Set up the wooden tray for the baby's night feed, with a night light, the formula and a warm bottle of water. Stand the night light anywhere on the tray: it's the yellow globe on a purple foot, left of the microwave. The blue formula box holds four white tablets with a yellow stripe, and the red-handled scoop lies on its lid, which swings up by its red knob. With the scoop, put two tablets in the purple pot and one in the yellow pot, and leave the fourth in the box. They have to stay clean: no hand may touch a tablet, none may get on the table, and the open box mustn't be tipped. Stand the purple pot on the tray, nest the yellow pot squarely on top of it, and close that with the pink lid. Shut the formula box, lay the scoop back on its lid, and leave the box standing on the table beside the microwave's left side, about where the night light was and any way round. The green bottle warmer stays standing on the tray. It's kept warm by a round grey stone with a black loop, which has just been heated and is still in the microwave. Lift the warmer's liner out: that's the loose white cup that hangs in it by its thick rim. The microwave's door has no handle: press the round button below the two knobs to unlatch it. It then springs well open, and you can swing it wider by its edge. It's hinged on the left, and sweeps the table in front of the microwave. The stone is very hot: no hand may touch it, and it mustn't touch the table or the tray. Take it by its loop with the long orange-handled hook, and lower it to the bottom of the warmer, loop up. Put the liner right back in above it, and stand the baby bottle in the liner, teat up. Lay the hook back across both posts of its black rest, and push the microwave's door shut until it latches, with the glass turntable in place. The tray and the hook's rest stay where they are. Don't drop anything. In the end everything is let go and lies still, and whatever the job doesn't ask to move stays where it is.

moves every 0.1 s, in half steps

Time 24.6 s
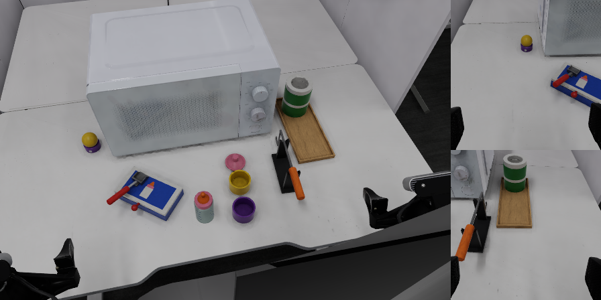C554 R575640332485551585598495520100 L421638303484548587599502517100

L504500511493506503460
L506500523487512504460
L511502542481522507460
L515498555478528508479
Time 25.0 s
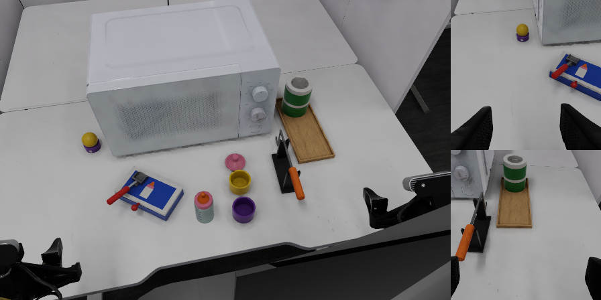C554 R575640332485551585598495520100 L422640305487555583599505512053

L517498566478534508493
L518500570479536506500
L517508576479536504500
L511514577479534506500
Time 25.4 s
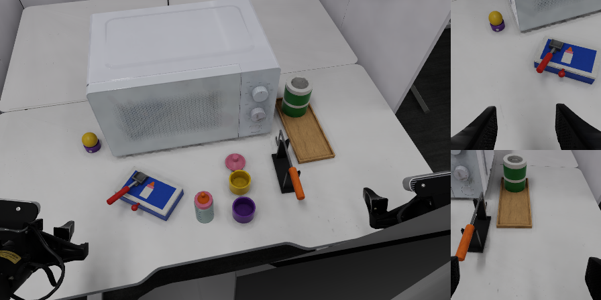C554 R575640332485551585598495520100 L425643315500568574599509492046

L509522579481536507500
L512528581481538503500
L510518561490524500500
L509524556490522500500
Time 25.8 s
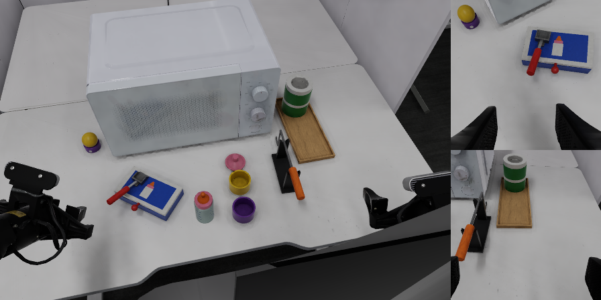C554 R575640332485551585598495520100 L427650327512578561595508471046

L510534561488524500500
L509534556490522500500
L509542556490522500500
L509550556488522500500
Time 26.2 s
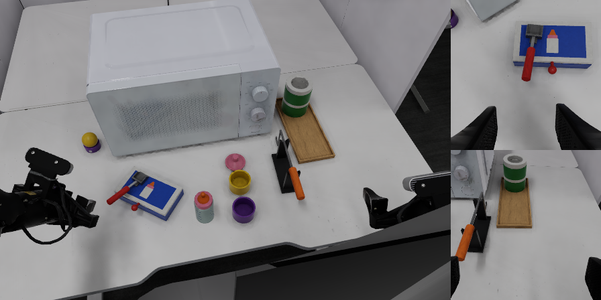C554 R575640332485551585598495520100 L428658334519584552591505459046

L509552556488522500500
L510550550492518499500
L511542541496512499500
L510536534500508498500
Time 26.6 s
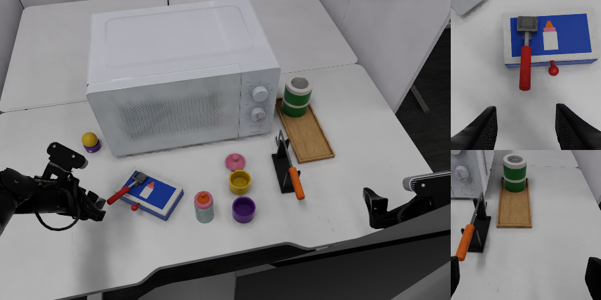C554 R575640332485551585598495520100 L429667341524587543586501450046

L509528530
L508524524500504498500
L509520516
L508516512
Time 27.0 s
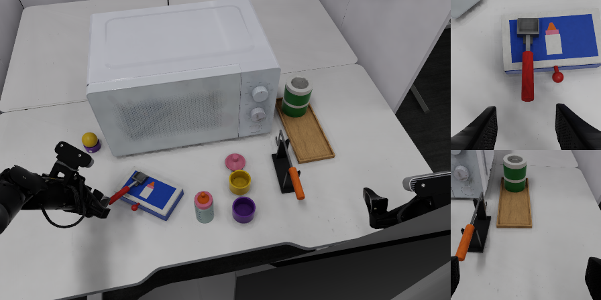C554 R575640332485551585598495520100 L430671344525587542585500448046

L508514512
L508516512
L510518512
L510518510
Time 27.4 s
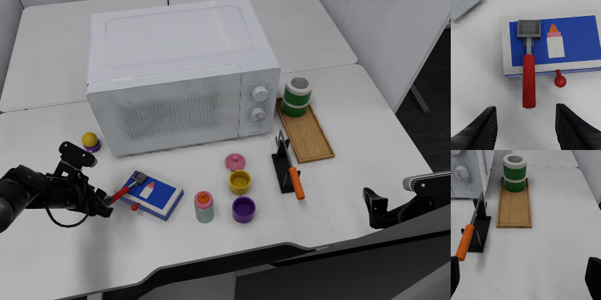C554 R575640332485551585598495520100 L430673345525587542585501448046

L507514507
L506508503
L506506501
L506504501
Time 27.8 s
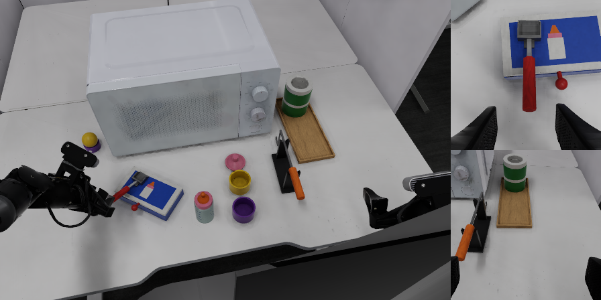C554 R575640332485551585598495520100 L431674346525587542585501448046

L506504501
L504504501
L504504501
L504504501
L504504501
L504504501
L504504501
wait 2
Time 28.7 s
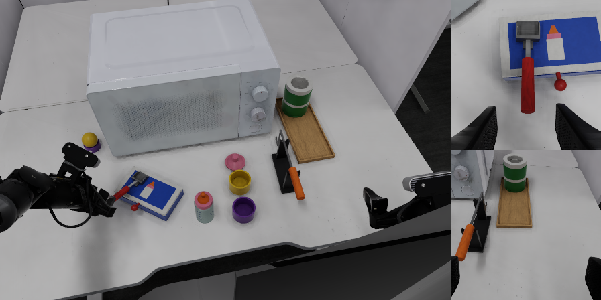C554 R575640332485551585598495520100 L431675346526587542585500448046

hold
hold
L505512505
L508526512
L511536518500502502500
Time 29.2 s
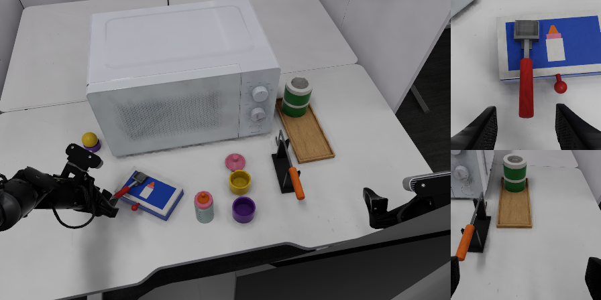C554 R575640332485551585598495520100 L432677347526587542585500448046

L511536520
L509532518
L507526516
L506520511
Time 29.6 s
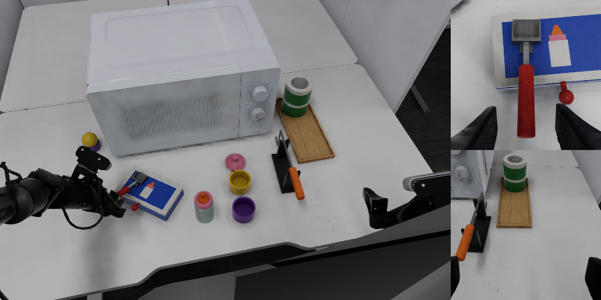C554 R575640332485551585598495520100 L434683350525587542585500447046

L505516509500502500500
L505514507
L505514507
L507512509
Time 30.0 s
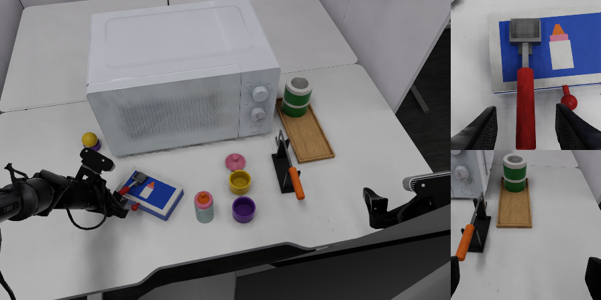C554 R575640332485551585598495520100 L435686351526587541585500447046

L505512509
L503508507
L501502504
L502498502502502500460
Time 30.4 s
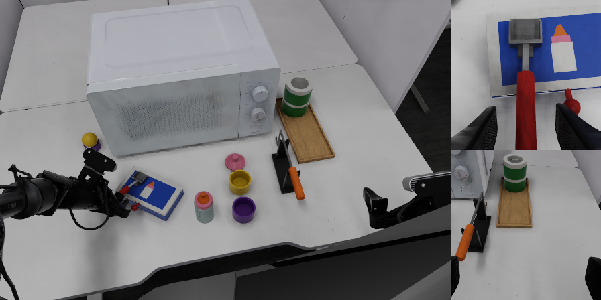C554 R575640332485551585598495520100 L435687352526587541585500447046

L502498502500502500460
L500498502500502500470
L500498500500500500488
L500498502500500500488
L500498502500500500488
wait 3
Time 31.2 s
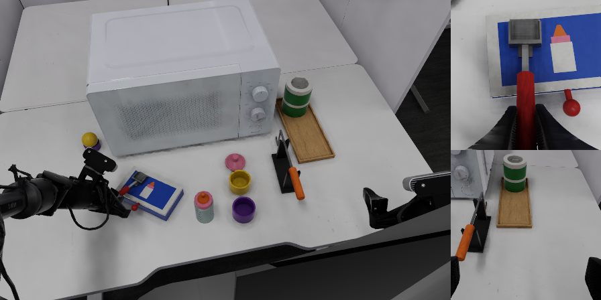C554 R575640332485551585598495520100 L435687352526587541584501446014

hold
R495490505499494496460 L500484500
R490482510497488491460 L500470500
R485472516496482485460 L492444497502498498490
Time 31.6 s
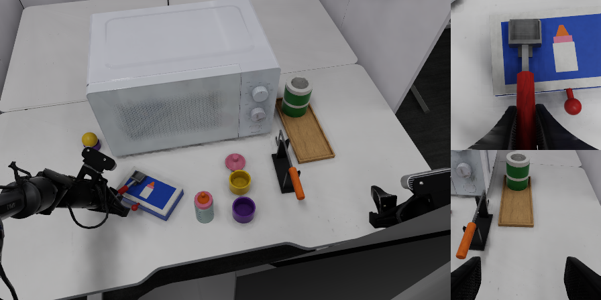C554 R574639333483553583597493524059 L435686352525588541585501447014

R482464519497480483471 L487420494502496498490
R482466519498482486484 L485422491
R478464523500480486495 L461442479502486498490
R473460528501476484500 L440460469502478498490
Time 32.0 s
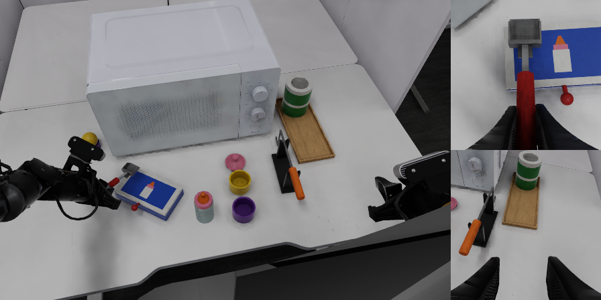C554 R572635336480558579593485534037 L431675350524587543587501451014

R470458531499474484500 L431468464504474499490
R468458533499472484500 L428474459502472498490
R466460535501472482500 L428476457503474496490
R468462535501474482500 L430478457503474496490
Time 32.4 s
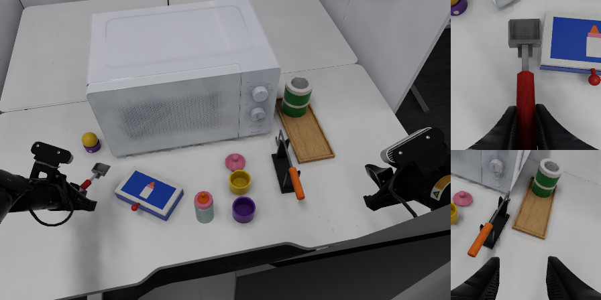C554 R566630340473562573584479549037 L417671345516586549594501467014

R463464538503474480500 L430478457502474498490
R458464541501472480500 L430478457504474499490
R461466540503474482500 L438480461504478499490
R448468542503470482500 L451484467502484498490
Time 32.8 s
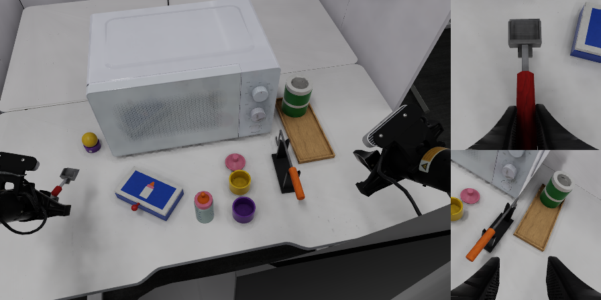C554 R561627345470566569575471560037 L406668339509585551598501480014

R439468546501466480500 L464486473502486498490
R455476537503474484500 L482488485502492498490
R451478538505474483500 L493490493
R440480540505470483500 L500492498
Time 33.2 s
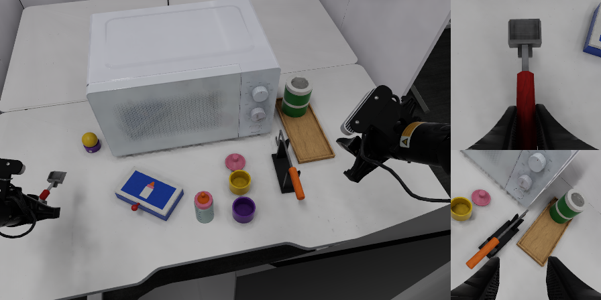C554 R553624350466570563560465572037 L401667336506585552599501487014

R447482534504476487500 L502492498
R445484537505474485500 L502492498
R436486540505472483500 L502492498
R443488535504474487500 L502492498
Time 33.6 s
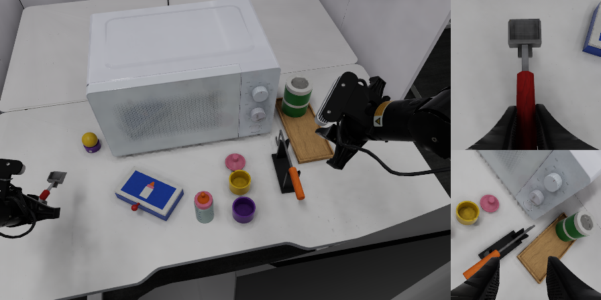C554 R542623356463574556543460581037 L401667336506585552599501487014

R436492531506472487500 L502492498
R427496532505470485500 L502494500
R432496527504474489500 L502496502
R430500527504474487500 L502496502
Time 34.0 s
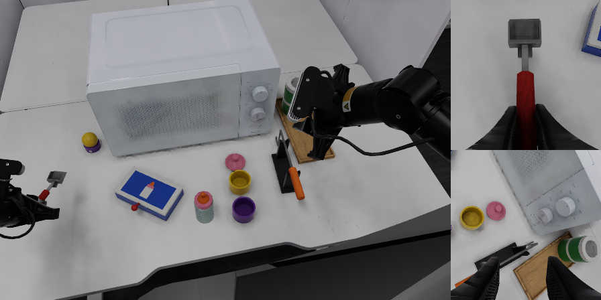C554 R532624360462578550526457586037 L401666336506585552599501486014

R425504525506470487500
R429502524506472489500
R427506522506472487500
R420510519506470487500
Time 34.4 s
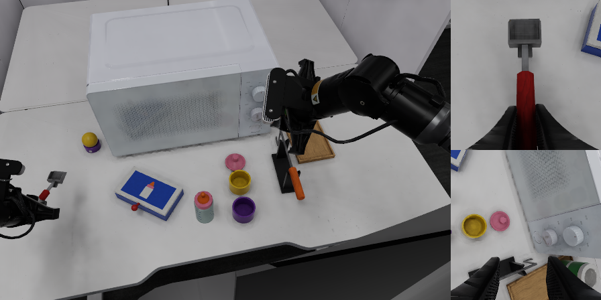C554 R520627363461581544508455589037 L401666336506585552599501486014

R422510517506472489500
R422514515506472489500
R419518512506472489500
R421518509506472489500
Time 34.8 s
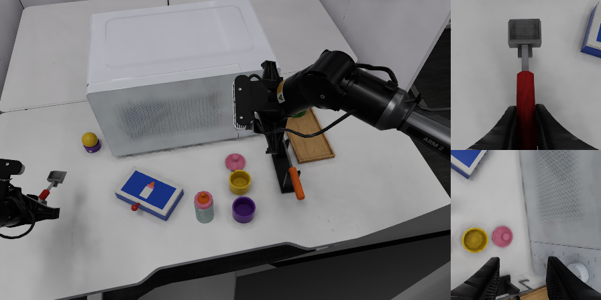C554 R508631365461584539490455589037 L401666336507585553599501486014

R420522506508472489500
R418526504508470489500
R418526502508470489500
R421530498508470489500
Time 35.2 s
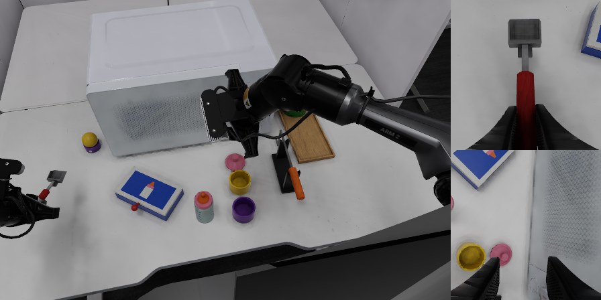C554 R495637364461586534472455585037 L401666336506585553599501486014

R419532496508470489500
R420534494508470489500
R420536490508472491500
R423538487508472491500
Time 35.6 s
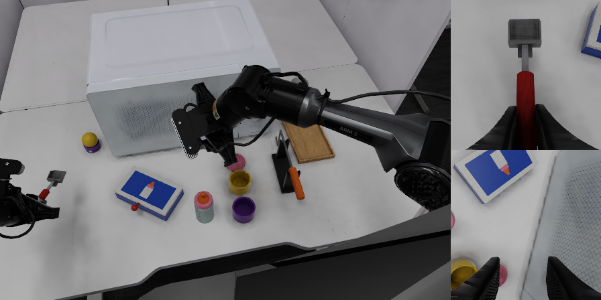C554 R484643362463588529458456579037 L401666336506585553599501486014

R423540485508472491500
R445526490507478495500
R447528489507478495500
R442532484507478495500
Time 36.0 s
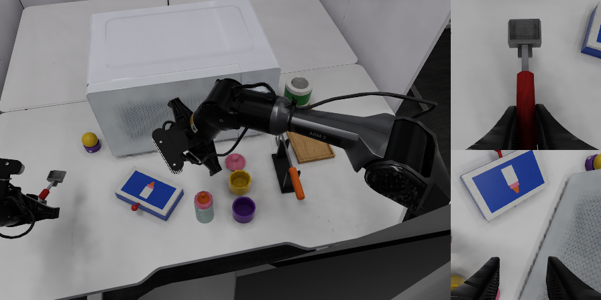C554 R474651359464590525443457571037 L401666336506585553599501486014

R431540478505474493500
R448530483505480495500
R450532481505478495500
R447538477505478495500
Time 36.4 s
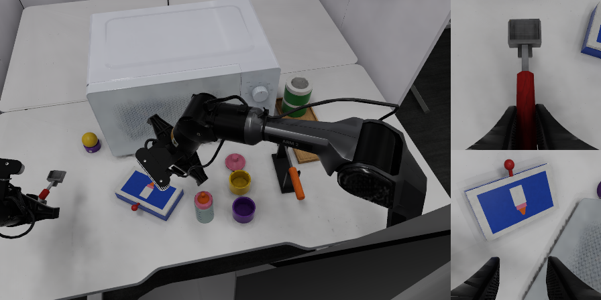C554 R466659355466591522433460562037 L401666336506585553599501486014

R438544469507474495500
R451534475505480497500
R454534474505480497500
R452538473507478495500
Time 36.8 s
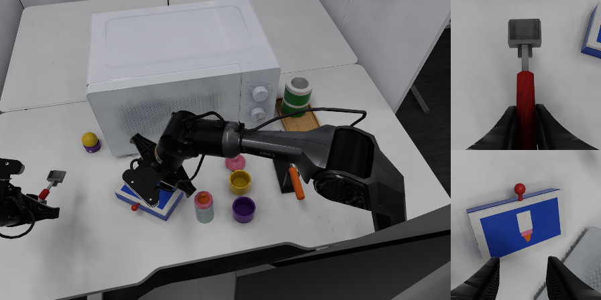C554 R458667350467592519424462553037 L401666336506585553599501486014

R445548466507474495500
R456536474505480497500
R462536483504484499500
R467532490504488501500
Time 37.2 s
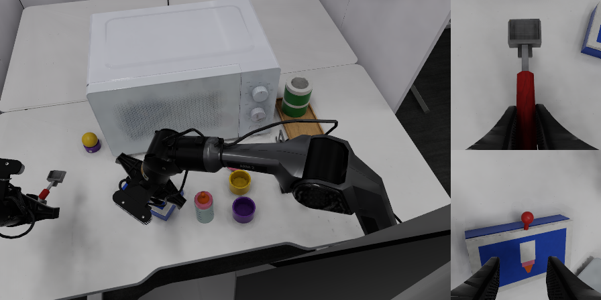C554 R453674346469593517418464545037 L401666336506585553599501486014

R467532490504490501500
R469530491504490501500
R473522491504492501500
R480512497504494503500
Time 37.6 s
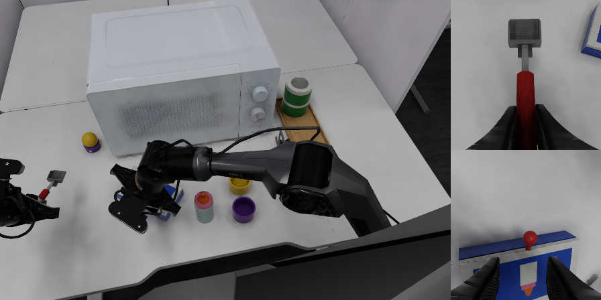C554 R449681344469594516415465541037 L401666336506585553599501486014

R484508501
R483508505
R485510505
R484510507
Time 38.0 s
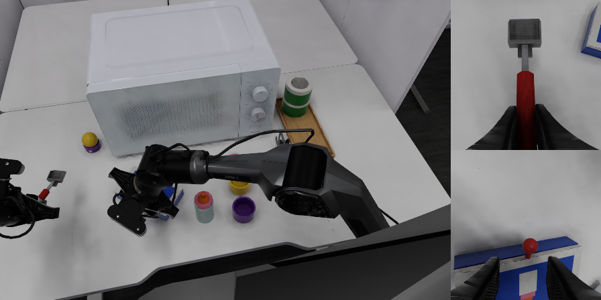C554 R448683344469594516415465540037 L401666336506585553599501486014

R484508507
R486506508
R488502508
R491498507
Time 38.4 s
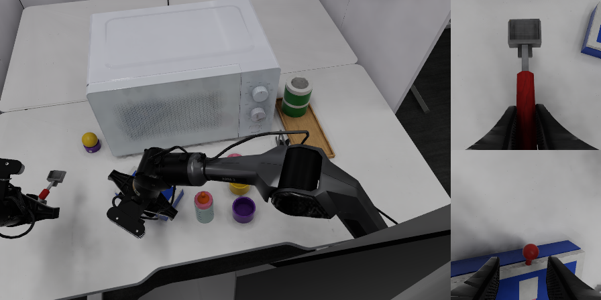C554 R447686344469594516415465540037 L401666336506585553599501486014

R493494507
R493494507
R493494507
R493494507
R493492507
R493492507
R493494507
R495494507
R495494507
R495494507
R495494507
R495494507
R495494507
R495496505
R497498504
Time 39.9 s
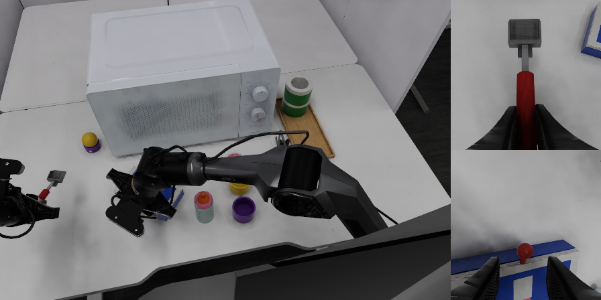C554 R446685344468593517415464539037 L401666336506585553599501486014

hold
hold
R495510505
R493518507
R488528508
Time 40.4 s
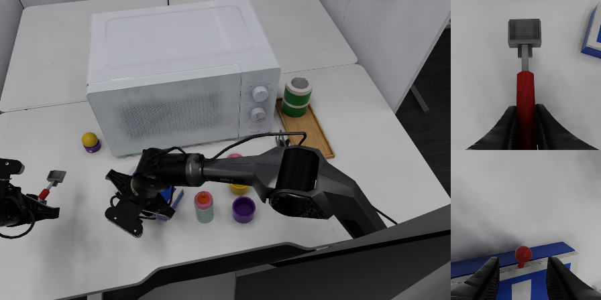C554 R445686345468593517415464539037 L401666336506585553599501486014

R489530506
R489526506
R491522507
R491518507
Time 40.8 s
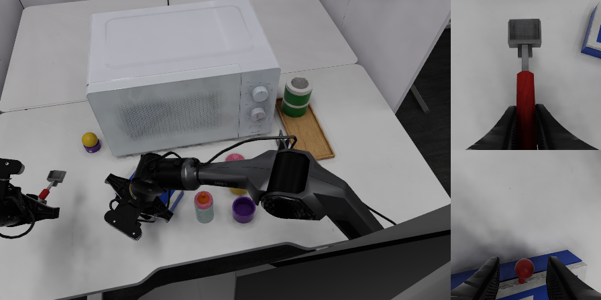C554 R444691345468593517415464539037 L401666336506585553599501486014

R495510505
R495510505
R495510505
R493514505
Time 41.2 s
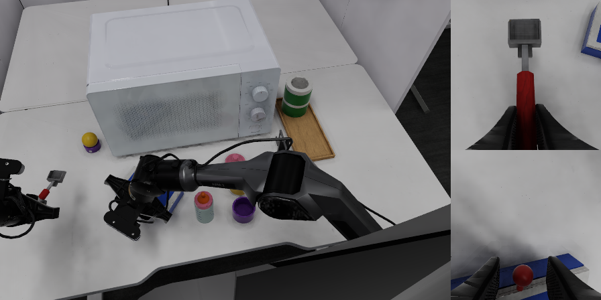C554 R442693346468593517415464539037 L401666336506585553599501486014

R495512505
R497506504
hold
R500500502500500500495
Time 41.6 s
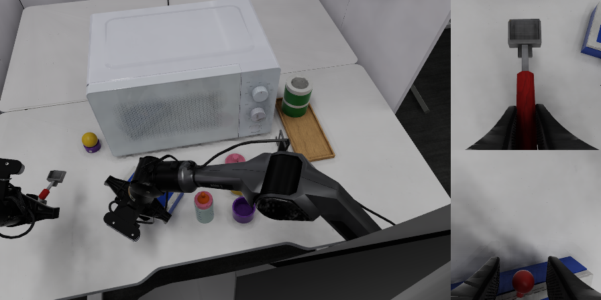C554 R442694346468593517415464539036 L401666336506585553599501486014

R500500502500500500495
R500500502500500500495
R502500502500500498495
R502500500500500498495
